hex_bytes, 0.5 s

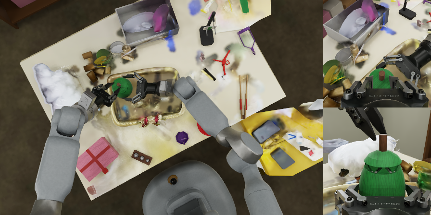R -182 1192 162, -96 27 6, 6 0 100, 91. L -186 1088 154, 38 77 51, 80 0 -60, 33. Camera 1263, 0 100 6, 100 0 0

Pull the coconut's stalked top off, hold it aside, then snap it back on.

8008008008008008004F78058008BF800800800A96
